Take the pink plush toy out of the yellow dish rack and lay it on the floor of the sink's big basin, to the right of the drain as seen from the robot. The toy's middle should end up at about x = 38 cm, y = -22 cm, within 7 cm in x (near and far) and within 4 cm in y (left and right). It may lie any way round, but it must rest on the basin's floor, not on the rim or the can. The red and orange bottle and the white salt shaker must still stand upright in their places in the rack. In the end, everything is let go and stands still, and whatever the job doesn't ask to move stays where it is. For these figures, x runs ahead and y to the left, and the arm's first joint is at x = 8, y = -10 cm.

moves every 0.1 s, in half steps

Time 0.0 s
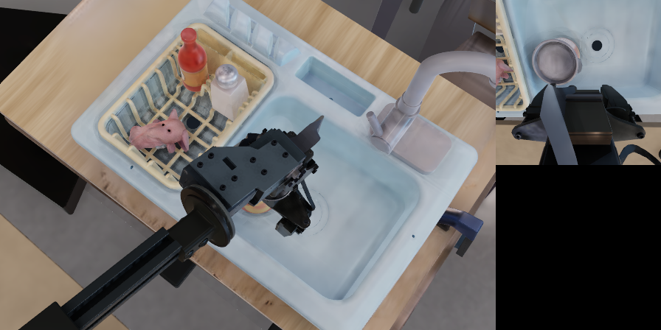C570 R504656295496600508426492567052

R482500516498508500500
R457500527496518500500
R440500541494518501500
R435500546494518501500
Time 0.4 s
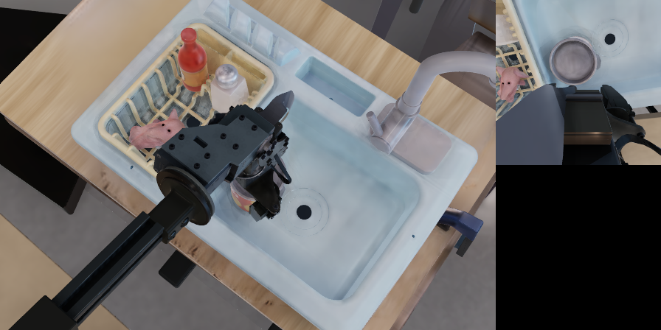C570 R498656300497600506436493577052

R442502539494514499500
R444502540494514499500
R442504541494516501500
R446504538494514501500
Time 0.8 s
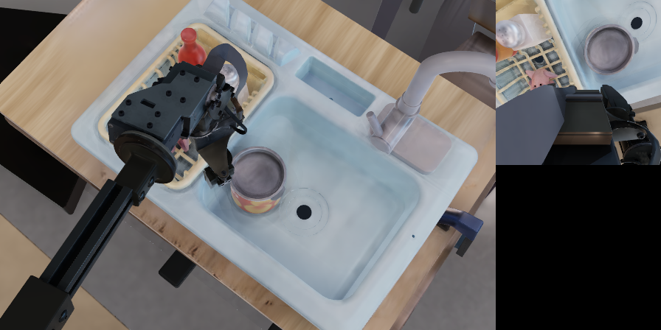C570 R487656310499600505451496587052

R464504522496506500500
R472506515496504498500
R472506515494508499500
R472506515494506501500
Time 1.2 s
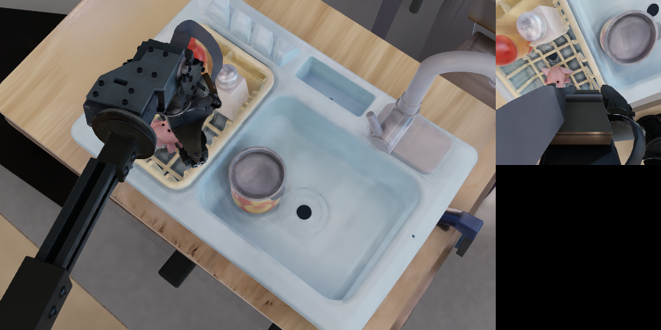C570 R481656315500600504457497590052

R475506511496504500500
R481506508496504500500
R483506506496504500500
R485506506496504500500
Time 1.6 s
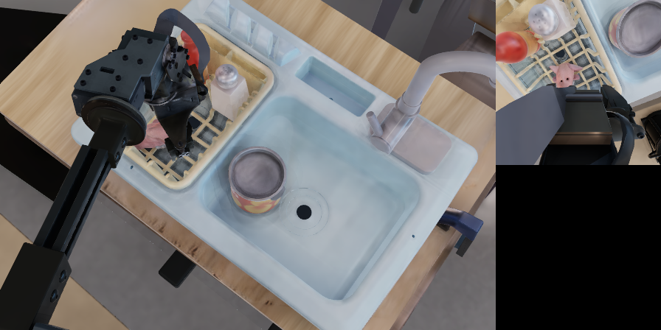C570 R478657317501600503461497592052

R485504506496502500500
R485506506496502500500
R488506501
R494504497
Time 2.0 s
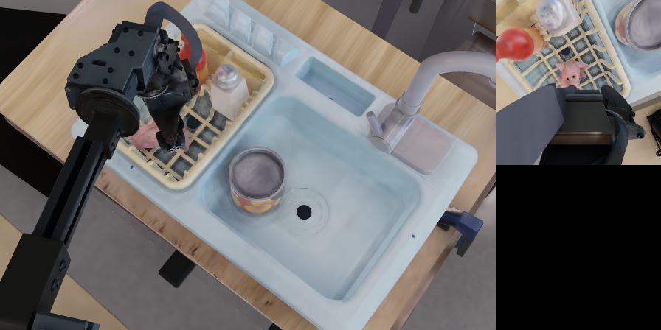C570 R476657319500600503463497593052

R496502496
R498502496
R498502496
R498502496
R498502496
R498502496
R500502496
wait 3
R496522500
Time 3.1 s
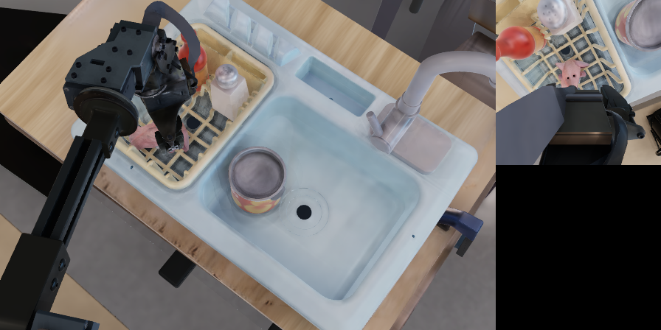C570 R476657319500600503462498593052

R492540503
R492538501
R496534500
R500530502
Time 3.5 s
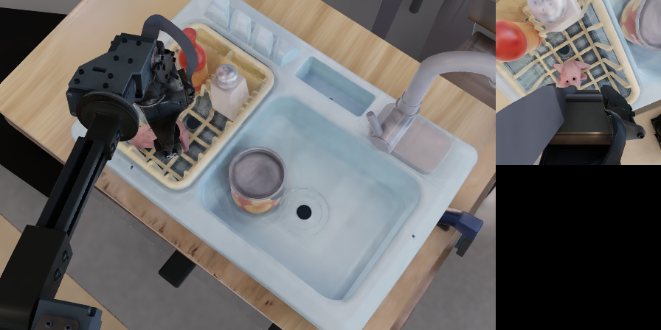C570 R475663319500600501462499593052

R500528502
R500522502
R500514502
R500514502
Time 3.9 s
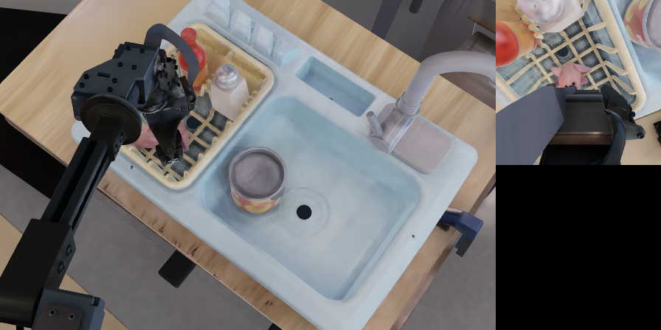C570 R475667319500600501462499593052

R500516502
R500518502
R500518502
R500512502502502500460
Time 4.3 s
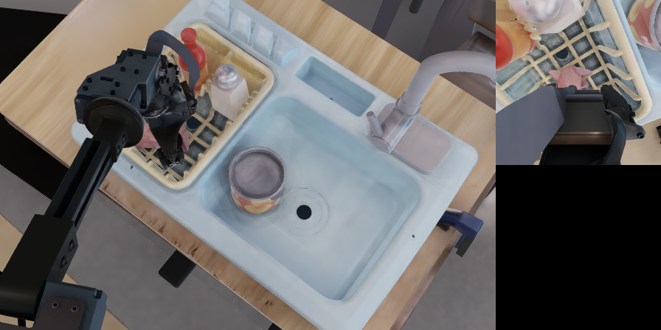C570 R475670319500600501463499593045

R500506502502502500460
R500504502502500500462
R500502502502500500478
R500502502502500500480
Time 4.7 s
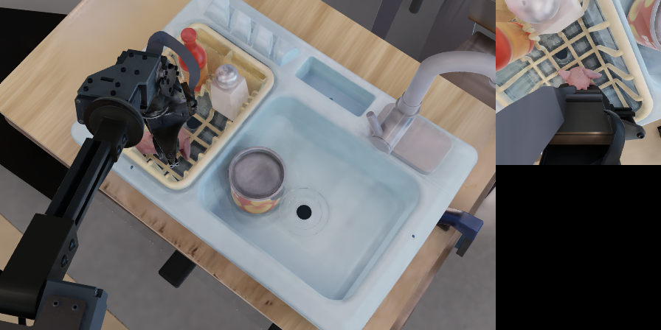C570 R475670319500600501463499593020

R500504502502500500481
R500502502502500500481
R502480502
R502460502
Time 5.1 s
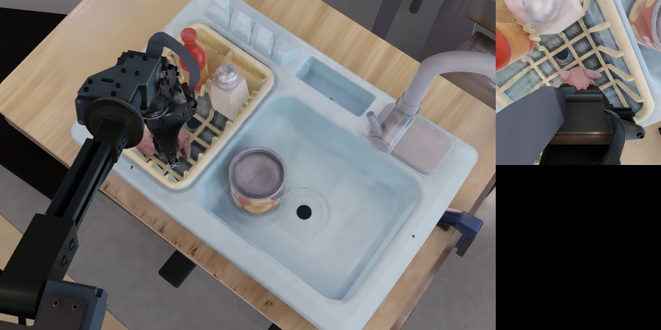C570 R475670319500600501463499593019

R506428501
R508406499
R527412491
R544432483
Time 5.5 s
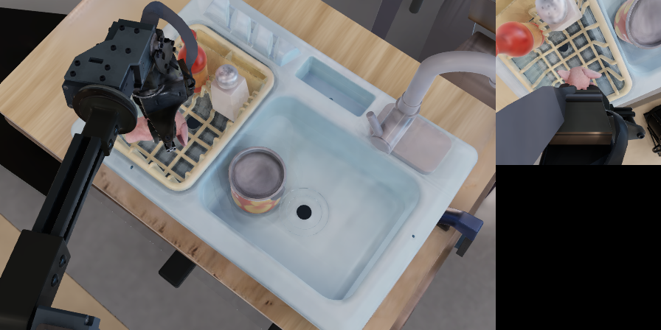C570 R476656318500600500461500592019

R533462486
R517480494
R506490495
R506492495
R506492497
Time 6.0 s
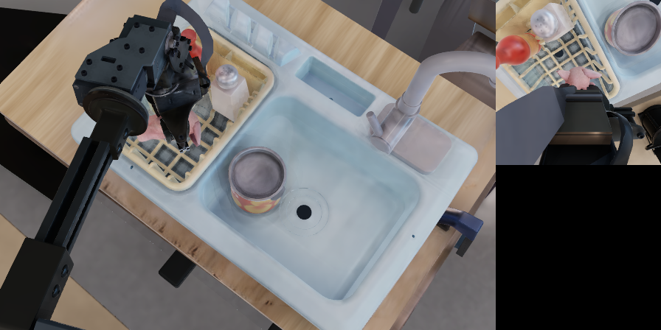C570 R479654317500600500462500593019

R506492497
R504492498
R502496498
hold
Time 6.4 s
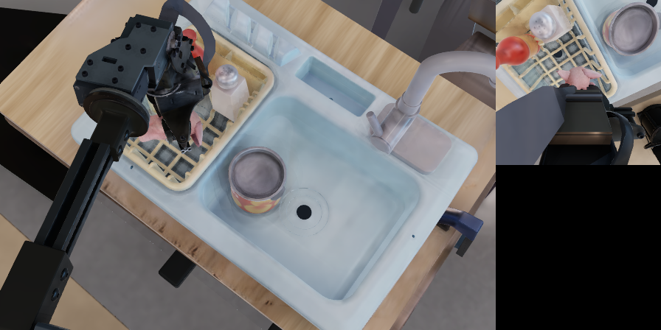C570 R480653317500600501463499593019

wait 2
R525500487500502500490
R551500474500504500490
R567500466500508500490
R568500464498510500490
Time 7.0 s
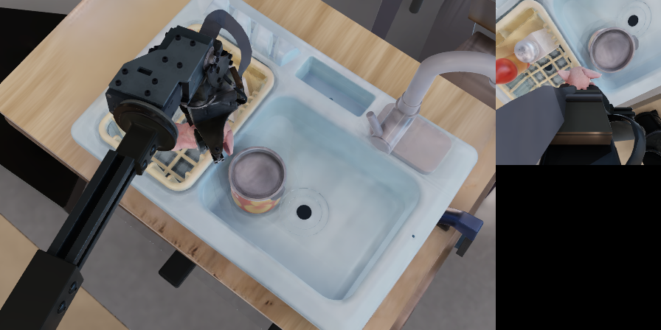C570 R488652314501600502463498593019

R568502464498510500490
R566504464500510500490
R568506462500510500490
R568506464500508500490
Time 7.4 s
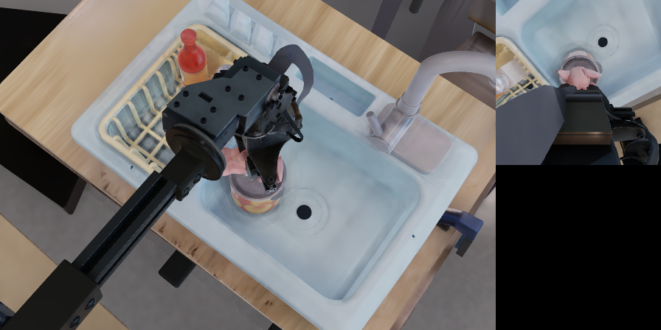C570 R503652305502600501468499595019

R569512466498508500490
R569516468500510500490
R559520471500508502490
R557528471498508502490
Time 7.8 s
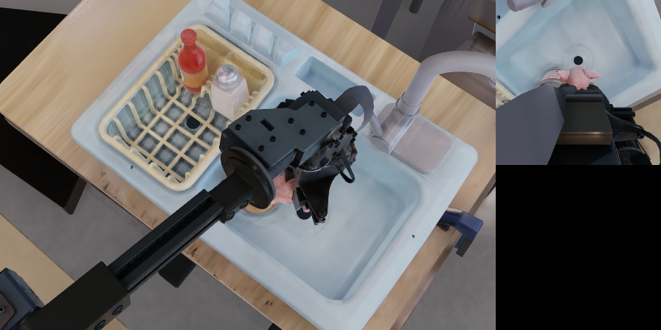C570 R514654298500600500471501596019

R560536475500508500490
R548534481500506500490
R538540484
R535546490
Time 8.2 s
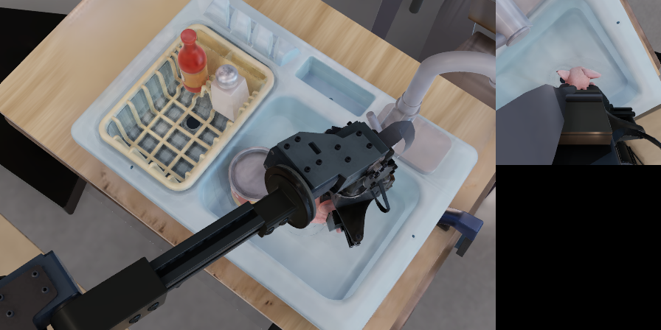C570 R523660294501600500474500597019

R527544491
R517542492
R510538497
R506536497
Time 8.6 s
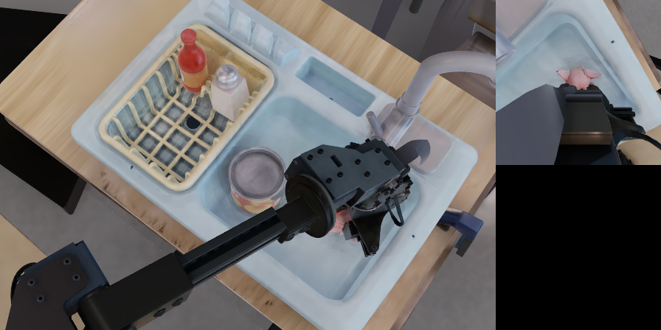C570 R528665293503600501474500597019

R504534498
R502528500
R500524500
R498524500
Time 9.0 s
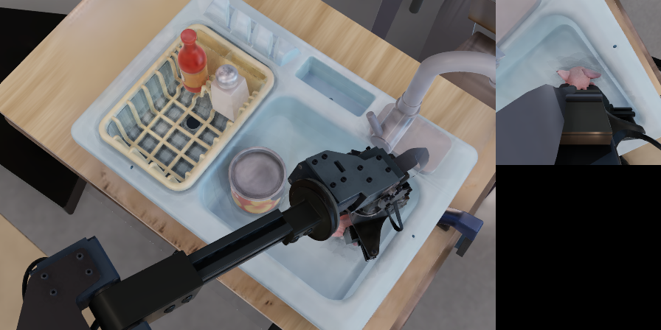C570 R528668293502600501474500597019

R498526500
R498524500
R498520500500502502519
R498514500500502502519
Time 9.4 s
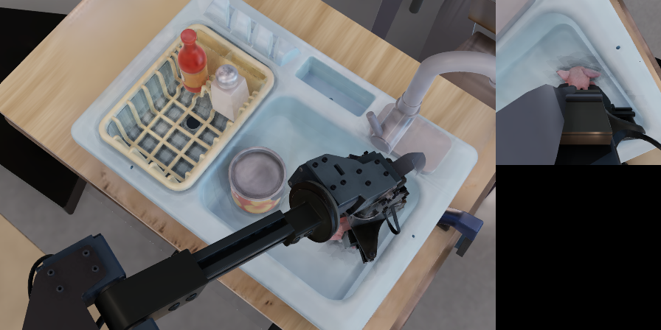C570 R528671293502600501474500597028

R500510500500500500515
R500510502
R500510500
R498510500
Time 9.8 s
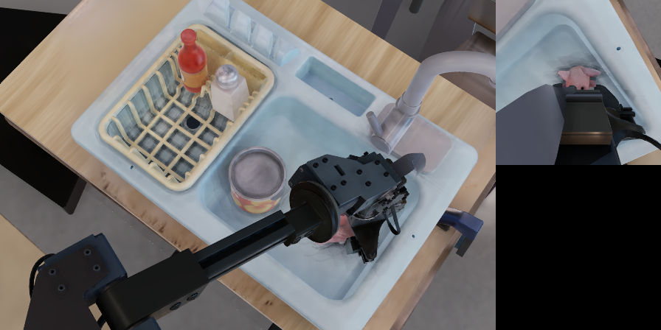C570 R528672293502600501474500597036

R498508500
R500504500
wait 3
R500482500
R500464500
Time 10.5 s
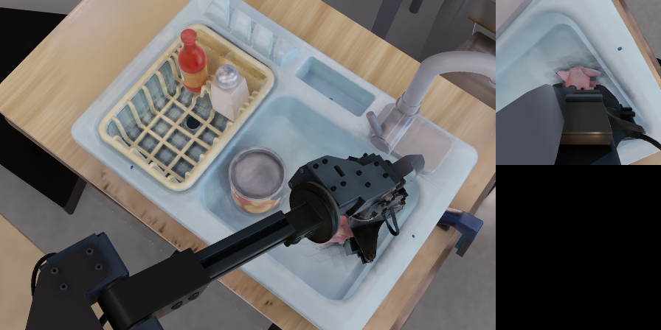C570 R528672293501600500474500597036

R500438502502500500515
R500422500500500500515
R502410502502500498508
R502414502
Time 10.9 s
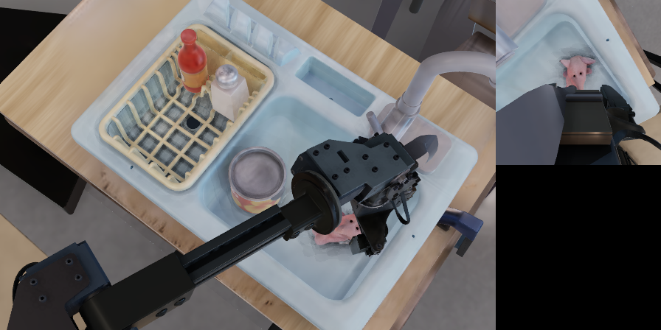C570 R528660293500600499475501597051

R502446502
R500476500
R498490498
R498490498
R498490498
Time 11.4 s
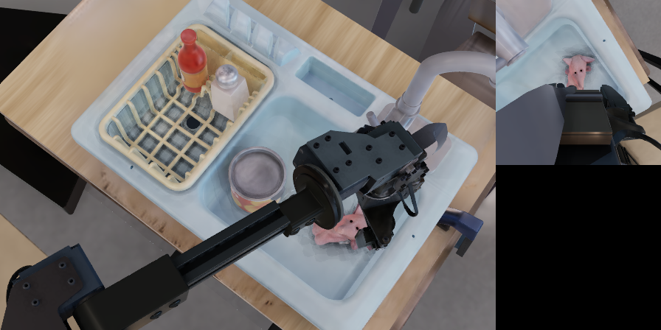C570 R528656293501600499475501597051

R498490498
R500492500
R498494500
R500498500
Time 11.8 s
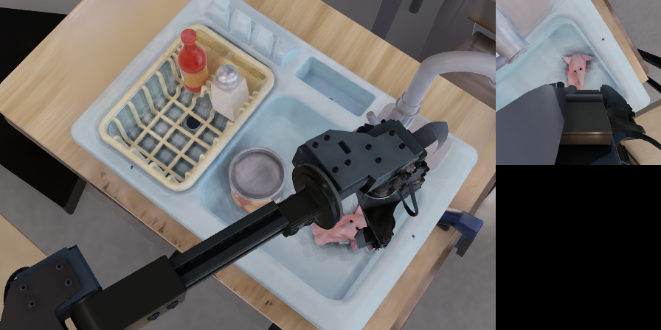C570 R528655293501600500475501597051

hold
hold
hold
hold
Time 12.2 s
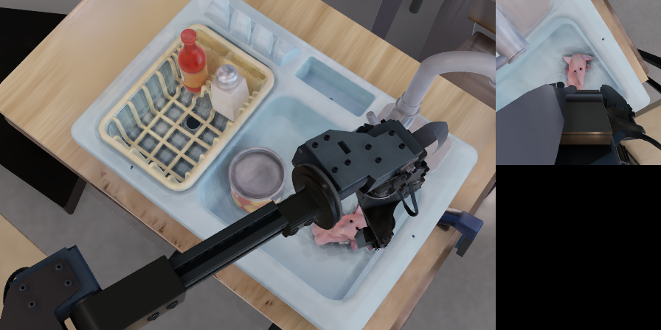C570 R528655293501600500475501597051

hold
hold
hold
hold
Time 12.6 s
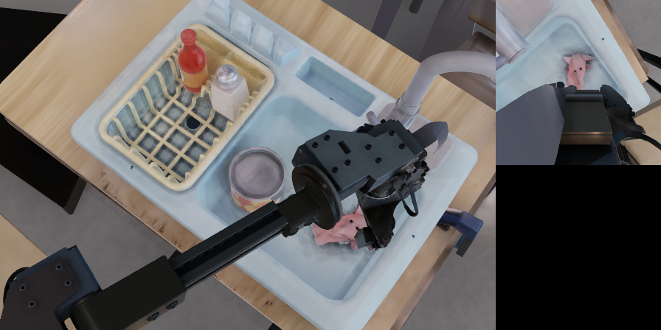C570 R528655293501600500475501597051

hold
hold
hold
hold
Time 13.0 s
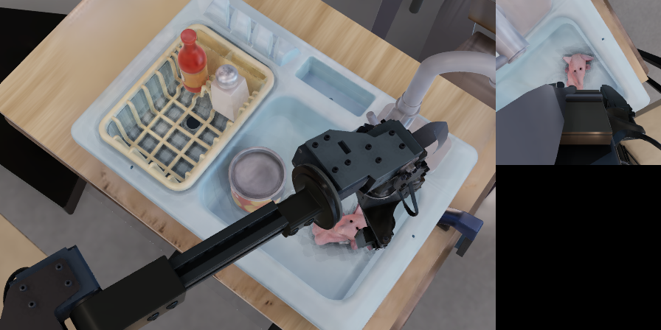C570 R528655293501600500475501597051

done
